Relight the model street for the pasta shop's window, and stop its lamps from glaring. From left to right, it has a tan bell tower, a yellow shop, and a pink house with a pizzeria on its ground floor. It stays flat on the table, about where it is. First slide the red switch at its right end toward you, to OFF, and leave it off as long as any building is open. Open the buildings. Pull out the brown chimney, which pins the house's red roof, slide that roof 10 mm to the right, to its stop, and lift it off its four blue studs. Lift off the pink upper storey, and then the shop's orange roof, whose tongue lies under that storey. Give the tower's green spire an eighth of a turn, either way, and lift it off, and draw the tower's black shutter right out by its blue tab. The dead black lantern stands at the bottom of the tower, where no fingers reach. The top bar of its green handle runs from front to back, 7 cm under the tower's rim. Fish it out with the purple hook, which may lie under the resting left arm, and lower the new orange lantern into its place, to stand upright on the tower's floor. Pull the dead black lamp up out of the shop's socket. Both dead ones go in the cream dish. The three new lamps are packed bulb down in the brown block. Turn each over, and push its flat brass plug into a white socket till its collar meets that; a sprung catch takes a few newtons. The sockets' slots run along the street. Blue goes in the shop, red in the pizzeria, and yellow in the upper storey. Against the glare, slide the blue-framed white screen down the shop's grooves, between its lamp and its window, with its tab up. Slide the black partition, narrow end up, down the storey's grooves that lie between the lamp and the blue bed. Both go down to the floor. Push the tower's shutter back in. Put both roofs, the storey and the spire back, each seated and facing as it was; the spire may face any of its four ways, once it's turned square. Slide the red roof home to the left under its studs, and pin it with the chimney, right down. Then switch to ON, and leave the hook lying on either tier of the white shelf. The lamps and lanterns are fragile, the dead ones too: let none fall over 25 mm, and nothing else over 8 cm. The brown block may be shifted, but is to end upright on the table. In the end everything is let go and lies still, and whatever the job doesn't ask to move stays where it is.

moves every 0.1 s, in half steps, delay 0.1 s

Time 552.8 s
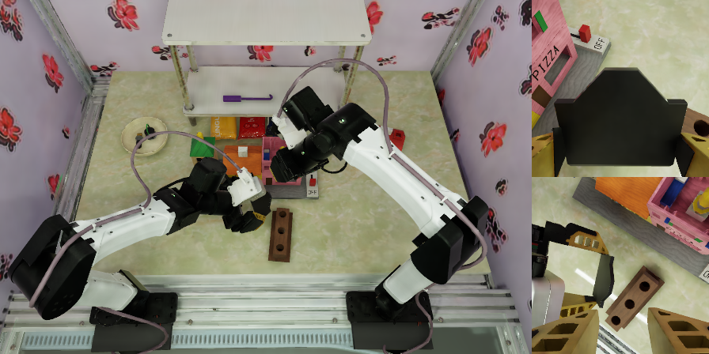C560 R509681356460590516581526553030 L497709349577560524532496405070

R498488489509540516500 L536416522523510452490
R498484489512534515500 L531424519519510457490
R497480493512532515500 L525436512515508467490
R499482494512530515500 L518442510512506475490
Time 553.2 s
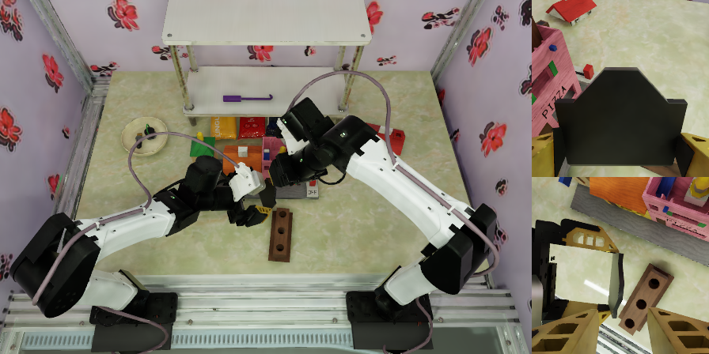C560 R509683353460589520587530540030 L501703351585546525530498405070

R500484493512530515500 L514450507512506479490
R501484491511530512500 L511456505510506482490
R502482494513528513500 L509458504508506484490
R501480503514522512500 L507462504507506486490
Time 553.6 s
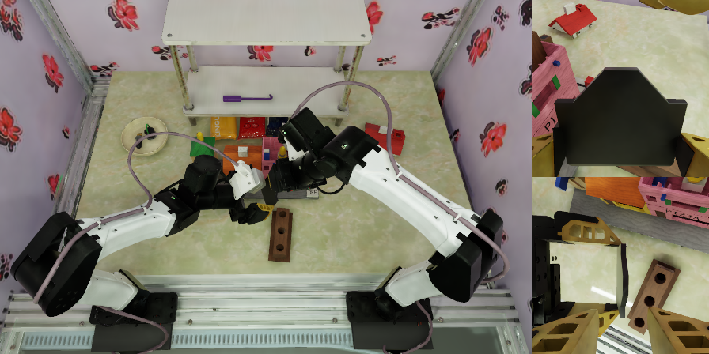C560 R508683350460589524590532531030 L502701352587542526529498404070

R503480507513516509500 L507466504508504488490
R503478509513512509500 L505474503507502490490
R502478508514510507500 L504480501504502493490
R503478507514508507500 L502486501
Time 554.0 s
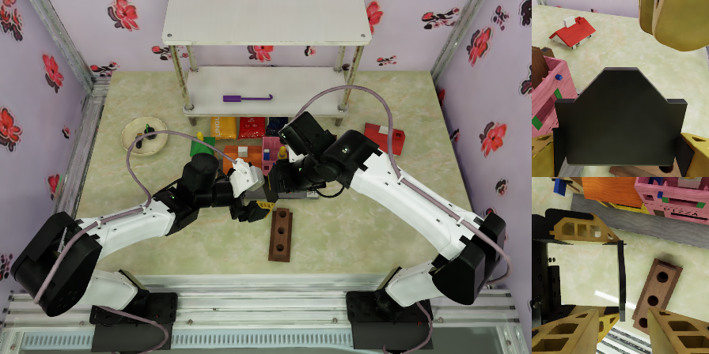C560 R509684350460588525591533526030 L502698352589538525527499404070

R501482506513506506500 L500492500
R501488506507504504500 L499494502
R499496504 L499494502
L499494502
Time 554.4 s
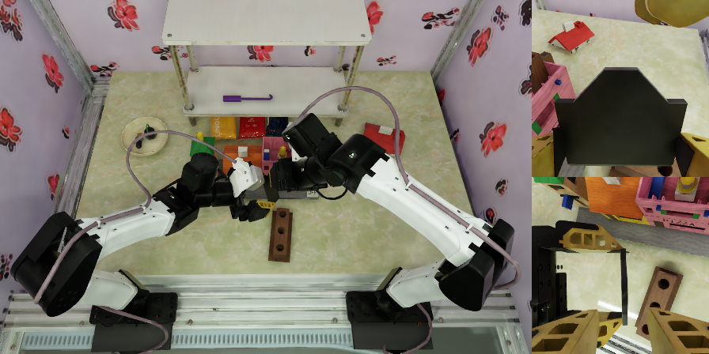C560 R509681351458585532590535525030 L503697352590536524526499404070

L499494502
L499494502
L499496502
L499496502
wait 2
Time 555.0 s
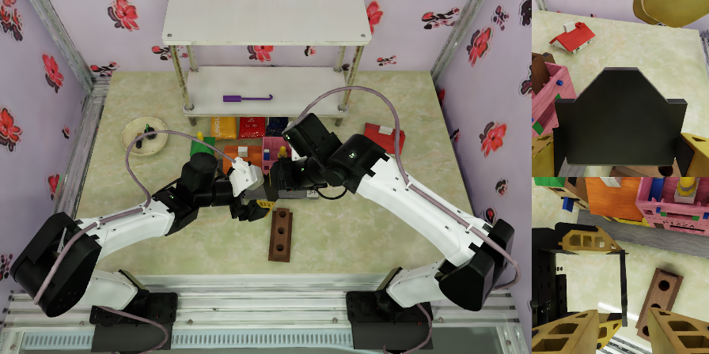C560 R509680351458585532590535525030 L503697352590536525527499404070

R501504498
hold
hold
R501504498
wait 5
R492516504
R487528508
R486528510
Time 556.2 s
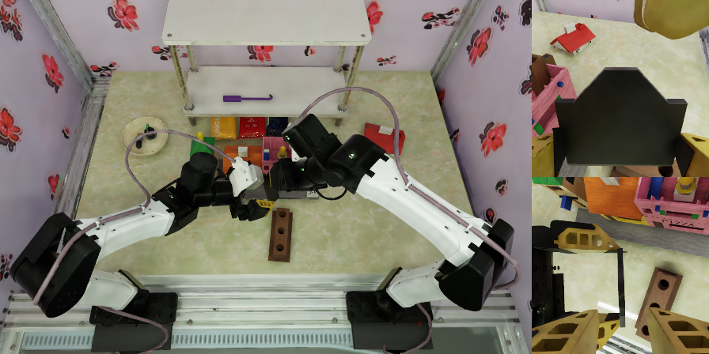C560 R509682351459585532591535525030 L503696352590535525527500404070

R481524514
R479518517
R479516517
R481514514
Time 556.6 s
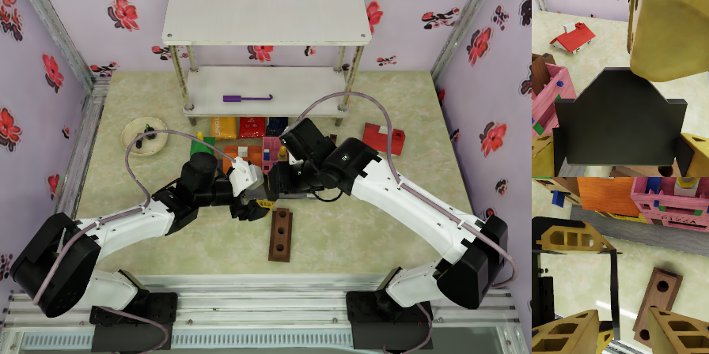C560 R508686352460586531591534524030 L503696352590536525527499404070

R482512512
R482512512
R482516512
R480516511
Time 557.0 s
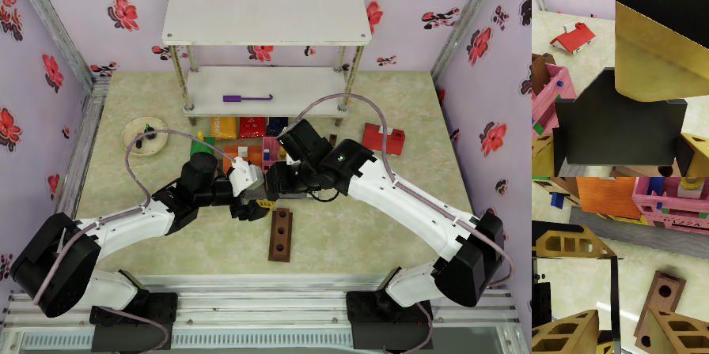C560 R507688353459586531591534524030 L503696352590536525527499404070

R484510509
R486504507
R487502505
R489502505
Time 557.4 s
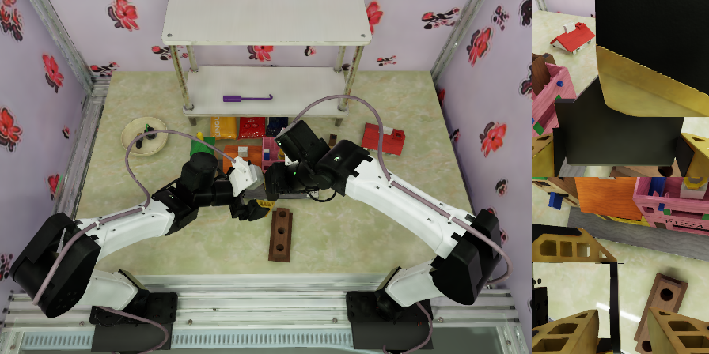C560 R506689353459586531591534525030 L503696352590536525527499404070

R489502505
R491502503
R493502503
hold
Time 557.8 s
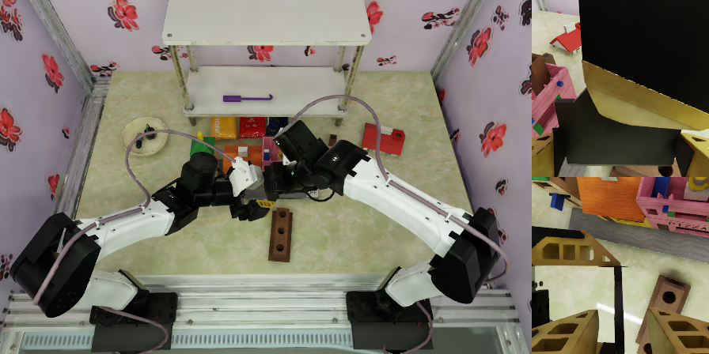C560 R505690354459585531590535525030 L503696352590536525527499404070

hold
hold
hold
R500498500500502500470
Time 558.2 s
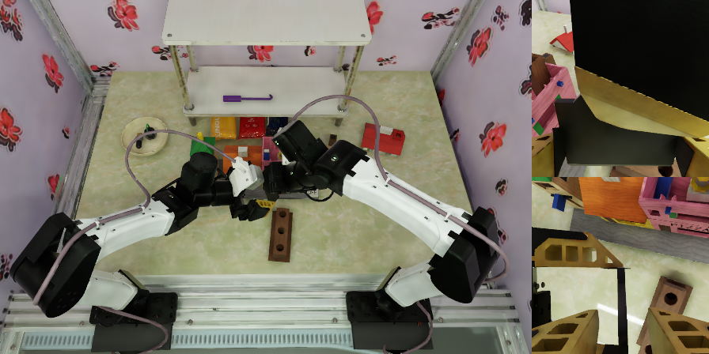C560 R504690354458585532590535525030 L503696352590536525527499404070

R501500498500502500470
R501498498500502500489
R501500498
R500498500
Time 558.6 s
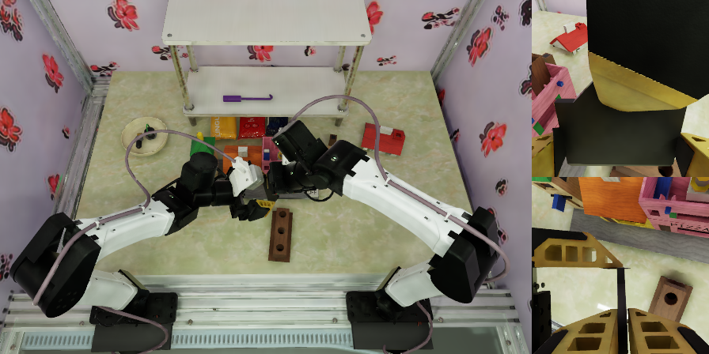C560 R504690354458585532590535525004 L503696352590536525527499404070

R500498500
R502498501
R501500498
R500500500
R502498501
R502500501 L500500500502500501520
R501500498 L502500501502500501520
R500500500 L500500500500500500518
R503500502
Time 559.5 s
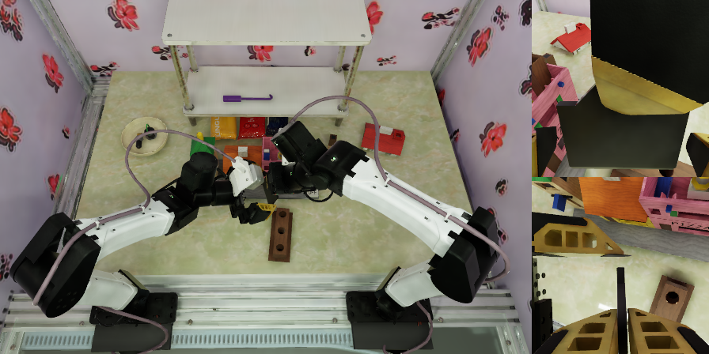C560 R504690354458585532590535524004 L503696353590535525527500404088

R505500503
R505500503
R503500502 L475494490
L449484482501500503500
R502490516501502496497 L433482459506494502500
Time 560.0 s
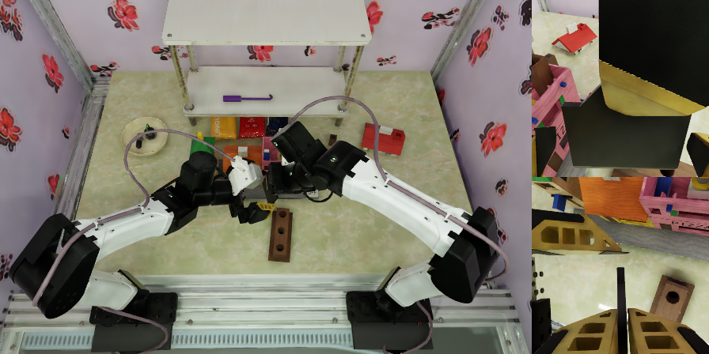C560 R504690354458585532590535524004 L501695353590535527528500404088

R501480530501506491497 L433492431508494503500
R501468542501508488497 L438518414506492509500
R501452559503514485497 L437528457507484512500
R507446565502516479497 L438530494508480513500
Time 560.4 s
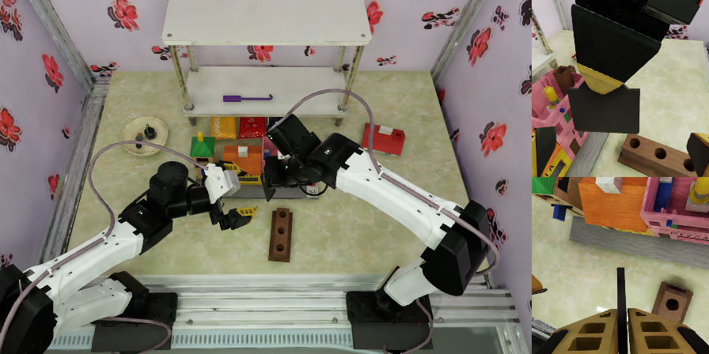C560 R503687358461586534592533522004 L490686346589528535534508406088

R509452562501516477497 L444536522507478514500
R517470557498518474497 L450540548505480513500
R525488556496520471497 L457536563505484511500
R528496558495522468497 L463530576506488509500
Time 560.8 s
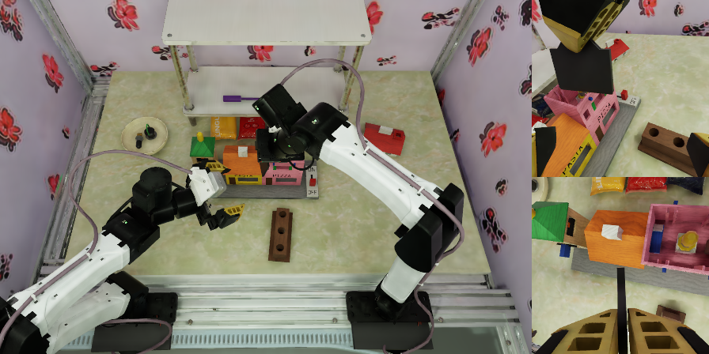C560 R500679368468586539595527518004 L483684348585527545542515411088

R528502541494518474497 L482518555505496506500
R533514544495520472497 L491496552513502502500
R535524545495520472497 L497472551519504496500
R531526555497520472497 L493470560519502496500
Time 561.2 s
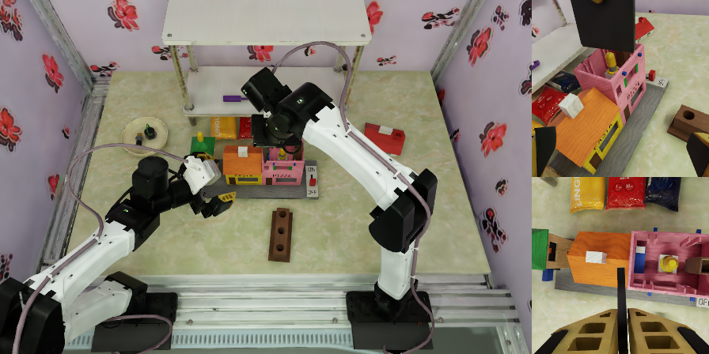C560 R501679378482589541598515509004 L476690360578534553551516415088

R529524539497516476497 L499480540516504498500
R529526525496514481497 L506482519514508497500
R528522516497512483497 L511486505511510498500
R524522519497512486497 L511490502509510497500
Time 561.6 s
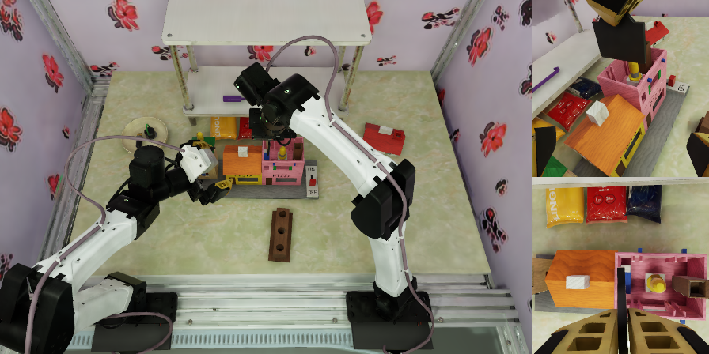C560 R502683385493590542600506504004 L474688366577531556553520417088

R519524518498510489497 L511492502507508497500
R517520514497510491497 L511492502507508497500
R516518508498508492497 L508494503504506498500
R514522507497506493497 L504494501
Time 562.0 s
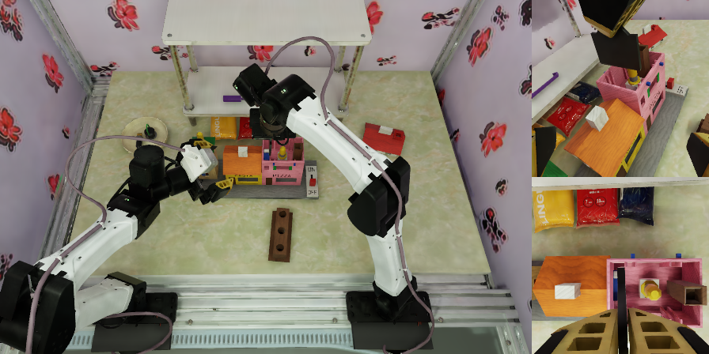C560 R503685387497590543600503501004 L475688366578529555551521416088

R513526506499506494497 L502494501
R510532507498506496497
R509524508499506497497
R508508510
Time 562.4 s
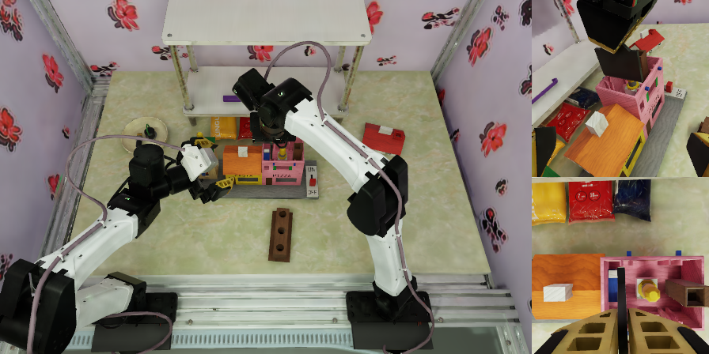C560 R504689387499591541600501500004 L475687366579528554549522416088

R509500508
R510500507
R511500505
R511500505 L500504500
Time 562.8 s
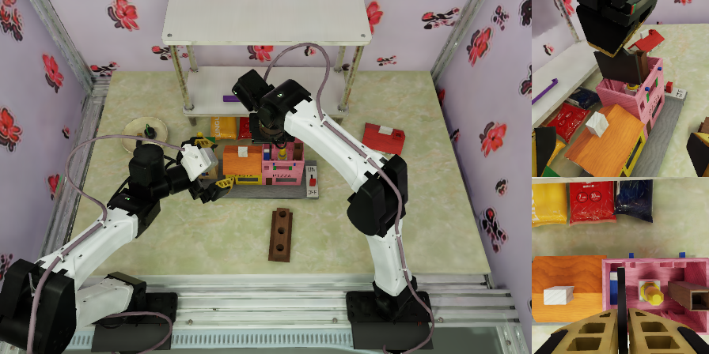C560 R503690387499591542600501500004 L475687366579528554549522416088

R511500505
R508500503
R504500501
hold
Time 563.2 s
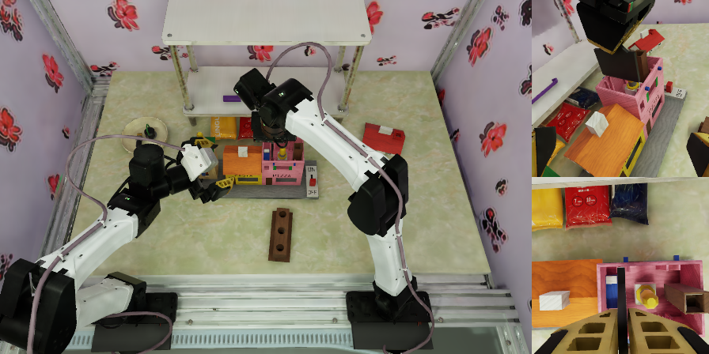C560 R504690388500591542600501498005 L475687366579528554549522416088

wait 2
R501506498
R500510500497500498497
R501516503
R498518503495500497497
R498522503495500497497
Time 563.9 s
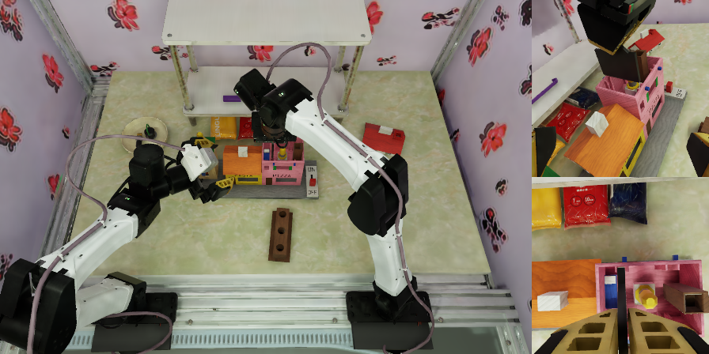C560 R505690388500591542600501498005 L475687366579528554549522416088

R498526503495500494497
R498522503495500497497
R498520503
R499518502498498499497
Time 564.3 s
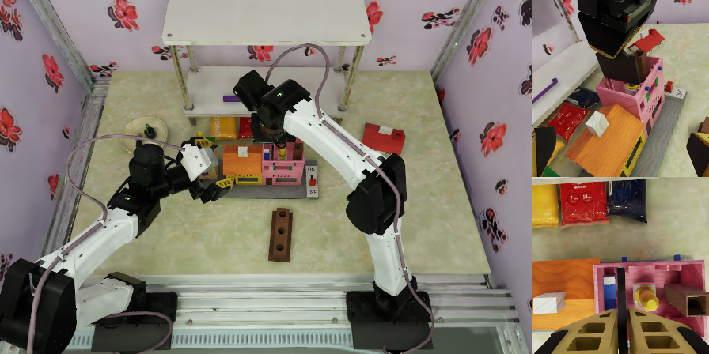C560 R505692388501591541600499498005 L475687366579528554549522416088

R500520500501496503497
R500518500
R499500502504498505497
R499480502505498506497
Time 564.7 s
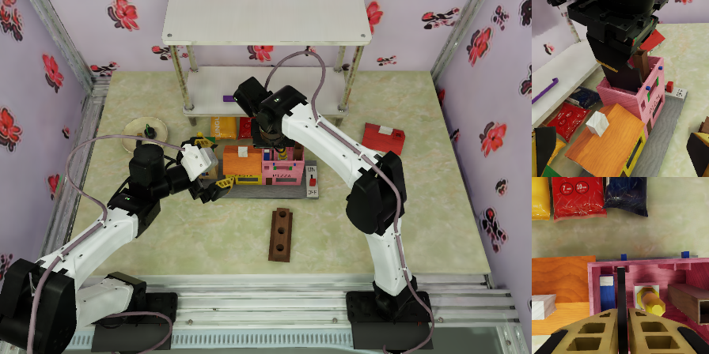C560 R505697388503592539600498498005 L475687366579528554550522416088

R500474500505498506497
R500474500505496506497
R500474500505496506497
R500476500504498505497
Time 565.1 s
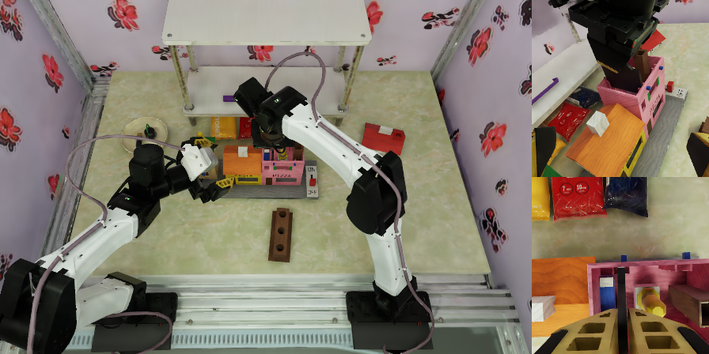C560 R505697388502592540600499498005 L475687366579528554550522416088

R498482499
R498490499
R497496501
R497496501
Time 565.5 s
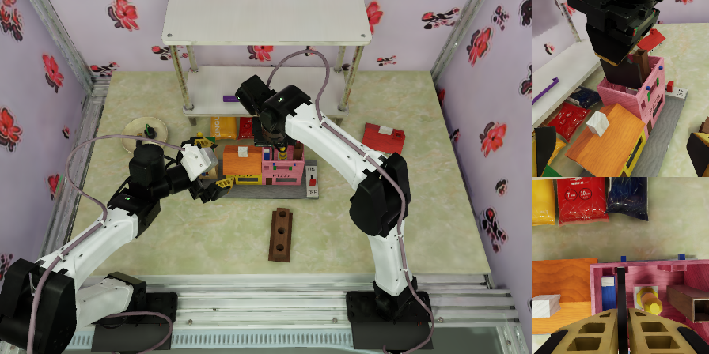C560 R505695388501591541600500498005 L475687366579528554550522416088

R497496501
R497496501
R497496501
hold
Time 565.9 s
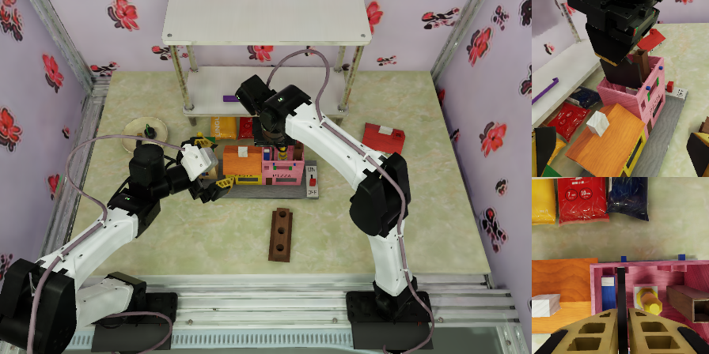C560 R505695388500591541600500498005 L475687366579528554550522416088

hold
hold
hold
R500504500
